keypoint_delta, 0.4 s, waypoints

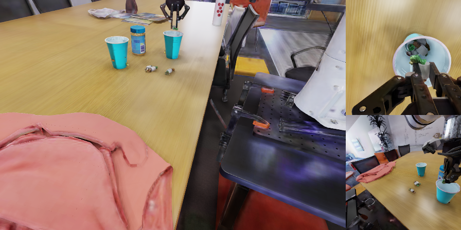R 18 224 990, 1 100 2, -100 1 1, 18. Camera 378, 3 60 80, 100 -5 0

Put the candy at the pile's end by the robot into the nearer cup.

R499504510525501492469500497
